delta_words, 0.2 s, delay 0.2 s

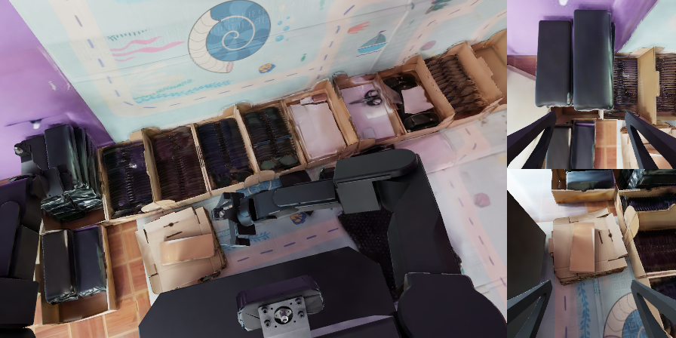R -86 997 222, -70 70 -12, -17 -1 98, 99. L -519 892 317, -13 86 49, 96 -1 29, 86. Camera 1182, 0 93 36, 100 0 0

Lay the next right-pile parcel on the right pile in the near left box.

R right 0 open 1 L left 5 up 4 away 19 tipnear 1 ccw 1 open 1
